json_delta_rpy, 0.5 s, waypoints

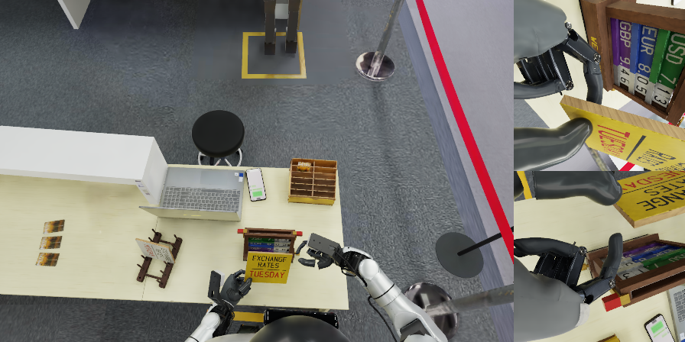R 361 -88 263, -33 86 -38, 84 9 -53, 32, tips 69 91 120, 67 123 144, 46 91 76, 21 106 83, 1 113 79. L 297 76 185, 31 -90 30, -82 -9 57, 6, tips 58 -116 86, 55 -127 120, 32 -104 59, 13 -114 66, -8 -116 61. Camera 71 36 1385, 47 3 -88, 6 -100 0

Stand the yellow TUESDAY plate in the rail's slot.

{"right": {"position": {"x": 0.2, "y": 1.7, "z": -1.1}, "rotation": {"roll": 0.3, "pitch": 0.7, "yaw": -0.3}, "grip": 0.36, "thumb": {"thumb_x": -0.1, "thumb_y": 0.3, "thumb_z": -0.3}, "index": {"index_x": -0.1, "index_y": -0.2, "index_z": -0.1}}, "left": {"position": {"x": 0.8, "y": -5.8, "z": 2.8}, "rotation": {"roll": 0.0, "pitch": -0.9, "yaw": -0.5}, "grip": 0.00, "thumb": {"thumb_x": 0.0, "thumb_y": 0.1, "thumb_z": 0.3}, "index": {"index_x": 0.0, "index_y": 0.1, "index_z": 0.0}}}
